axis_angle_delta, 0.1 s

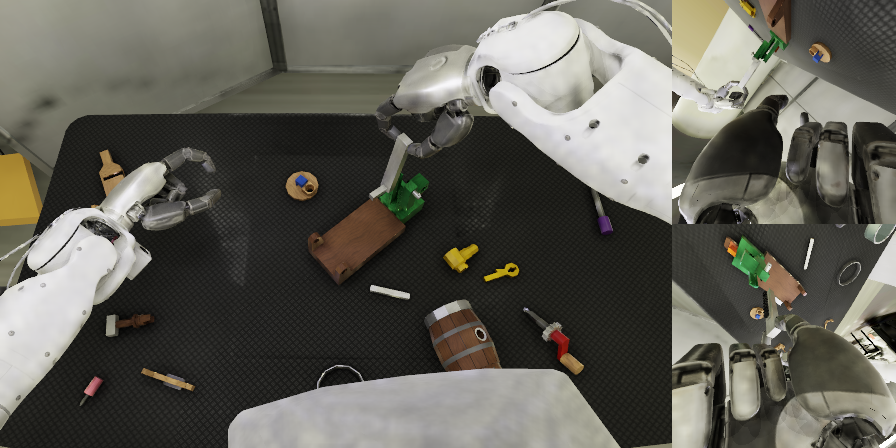R 558 -40 243, -5 13 -99, -77 -63 -4, 18, tips -38 -84 196, -35 -107 196, -18 -77 99, 1 -78 93, 19 -85 82. L 545 252 149, 29 -82 -49, 95 32 2, 34, tips -48 77 197, -46 118 198, -21 74 101, -1 77 95, 18 83 84. Camera 176 52 786, 42 0 -91, 1 -100 0

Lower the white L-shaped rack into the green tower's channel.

right position: 0.8 -0.7 0.0; rotation: -0.83 -0.52 0.20 4.5; gripper: 0.0; index: 0.0 -0.1 0.0
left position: 0.0 0.0 0.0; rotation: 0.45 -0.26 0.85 0.1; gripper: 3.6; thumb: 0.0 0.0 0.0; index: 0.0 0.0 0.0; little: 0.0 0.0 0.0
